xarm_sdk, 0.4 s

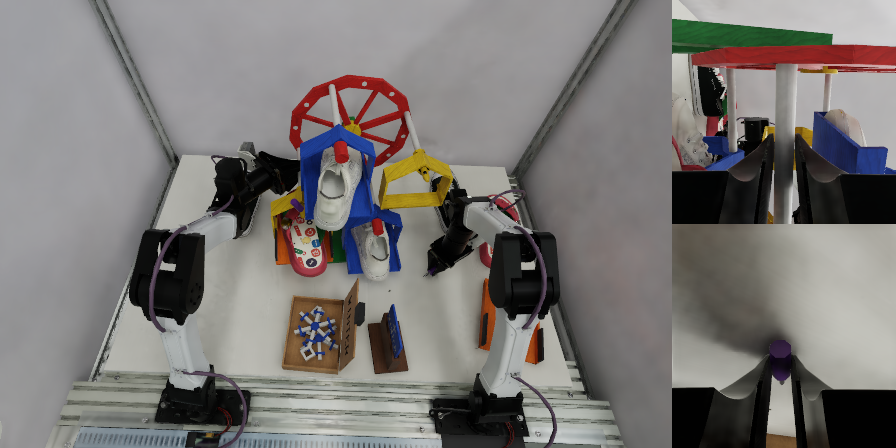R 366 -250 14, -2 -1 -100, -82 -57 3, 14. L 510 117 250, 71 -71 1, 3 4 100, 14. Camera -127 33 931, 57 0 -82, 3 -100 3
right.set_servo_cartesian([366.2, -250.1, 14.4, 178.6, 0.2, -55.3])
right.set_gripper_position(138)
left.set_servo_cartesian([510.2, 117.1, 250.1, 89.3, 2.9, 45.0])
left.set_gripper_position(138)

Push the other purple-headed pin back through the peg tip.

right.set_servo_cartesian([364.6, -255.5, 104.1, 183.5, -4.5, -50.6])
right.set_gripper_position(0)
left.set_servo_cartesian([510.2, 114.9, 250.4, 89.1, 2.6, 44.8])
left.set_gripper_position(0)
